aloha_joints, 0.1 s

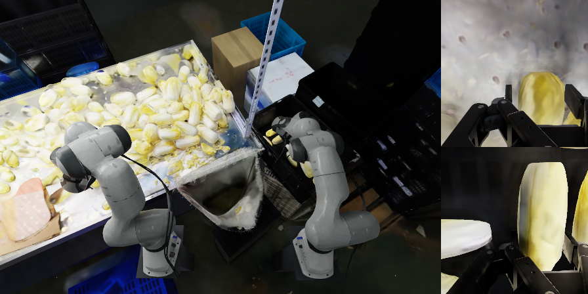R joints 9 72 -8 -79 43 159 25, 719 -345 -186, 22 15 -97, 80 54 26, 52. L joints 11 26 39 -135 -35 151 21, 296 768 16, 0 0 -100, -86 52 0, 63. Camera -174 44 1228, 50 3 -87, 1 -100 -3
[0.199, 0.458, 0.672, -2.353, -0.608, 2.631, 0.359, 0.72, 0.150, 1.258, -0.133, -1.374, 0.744, 2.771, 0.441, 0.60]

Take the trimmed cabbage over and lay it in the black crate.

[0.199, 0.458, 0.672, -2.353, -0.608, 2.631, 0.361, 0.25, 0.153, 1.243, -0.135, -1.387, 0.745, 2.768, 0.440, 0.83]
